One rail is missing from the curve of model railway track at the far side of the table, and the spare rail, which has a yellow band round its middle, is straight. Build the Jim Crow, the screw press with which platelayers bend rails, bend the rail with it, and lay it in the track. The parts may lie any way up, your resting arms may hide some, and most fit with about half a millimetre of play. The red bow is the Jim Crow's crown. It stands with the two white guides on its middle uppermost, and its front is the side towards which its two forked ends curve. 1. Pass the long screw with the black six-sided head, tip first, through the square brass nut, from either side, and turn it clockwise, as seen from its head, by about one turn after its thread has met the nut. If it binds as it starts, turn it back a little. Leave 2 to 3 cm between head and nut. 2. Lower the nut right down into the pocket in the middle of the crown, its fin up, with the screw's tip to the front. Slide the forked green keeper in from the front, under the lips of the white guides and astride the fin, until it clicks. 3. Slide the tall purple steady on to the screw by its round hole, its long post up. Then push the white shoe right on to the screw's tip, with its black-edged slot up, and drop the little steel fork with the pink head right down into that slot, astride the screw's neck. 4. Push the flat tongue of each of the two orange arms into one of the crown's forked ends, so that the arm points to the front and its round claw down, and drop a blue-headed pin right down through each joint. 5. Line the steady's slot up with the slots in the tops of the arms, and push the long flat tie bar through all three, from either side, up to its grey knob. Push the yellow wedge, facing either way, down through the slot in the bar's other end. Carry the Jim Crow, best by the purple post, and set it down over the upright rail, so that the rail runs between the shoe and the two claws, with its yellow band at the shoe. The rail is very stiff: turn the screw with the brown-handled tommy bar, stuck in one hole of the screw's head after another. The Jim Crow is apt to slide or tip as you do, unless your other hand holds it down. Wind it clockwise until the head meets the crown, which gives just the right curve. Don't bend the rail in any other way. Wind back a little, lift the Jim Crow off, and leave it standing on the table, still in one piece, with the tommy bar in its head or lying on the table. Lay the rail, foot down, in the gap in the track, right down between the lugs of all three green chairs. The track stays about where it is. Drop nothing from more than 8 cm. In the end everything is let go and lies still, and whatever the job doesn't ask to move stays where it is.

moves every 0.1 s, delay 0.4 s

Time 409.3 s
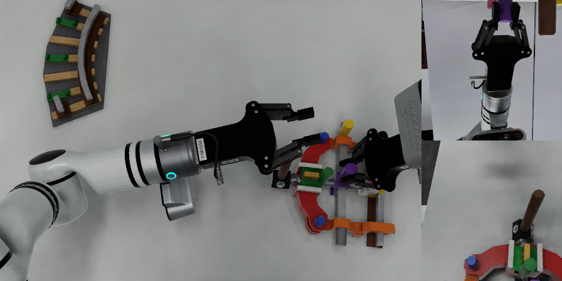C569 R550675304448586499499500600019e607580260 L532634307597481514485497599027e447609263

R499499504
R499499504
R499499504
R499499504
R499499504
R499499504
R499499504
R499499504
R499499504
R499499504 L499500501500500500500e500500500
R499499504 L498502503501499501500e500499501
R499499504 L496504505501499502500e500498502
R499499504 L494506507501498503500e499497503
R499499504 L492507509501497503500e499497504
R499499504 L492508509501498503500e499496505
R499499504 L492508507501498504500e499494507
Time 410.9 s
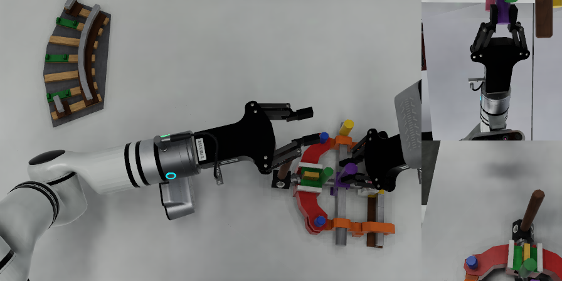C569 R550675304448586499499500600019e607580260 L531635307597482515484497599027e447608263

R499499504 L493507505501498503500e501492509
R499499504 L495507502e502491511
R499499504 L499504498499500502500e502489513
R499499504 L501501496498501501500e503487515
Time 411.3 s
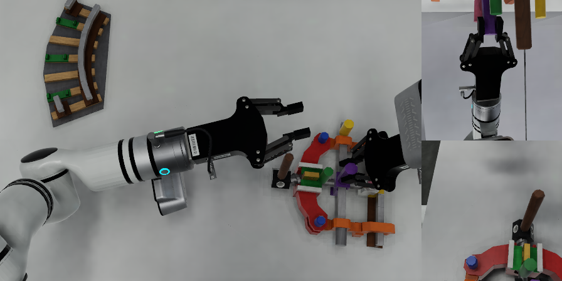C569 R550675304448586499499500600019e607580260 L529637310597485518481495598027e447608264

R499499504 L504497492498503499500e502487515
R499499504 L507493489499504498500e498491510
R499499504 L505494491500502499500e498491509
R499499504 L507491490500503498500e499491509
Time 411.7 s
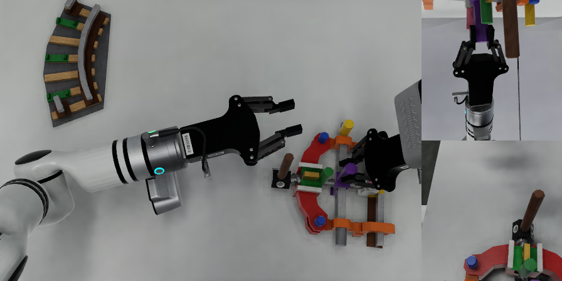C569 R550675304448586499499500600019e607580260 L527639312597486521478495598027e447607265

R499499504 L506489491500504497500e499496504
R499499504 L504493494500503498500e499498502
R499499504 L502496496e499498502
R499499504 L501499498e500498502
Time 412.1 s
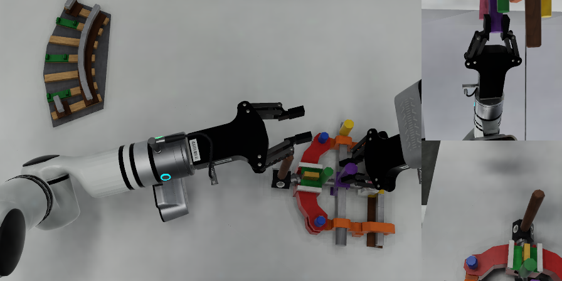C569 R550675304448586499499500600019e607580260 L530636308597483518482497598027e447603269

R499499504
R499499504
R499499504
R499499504
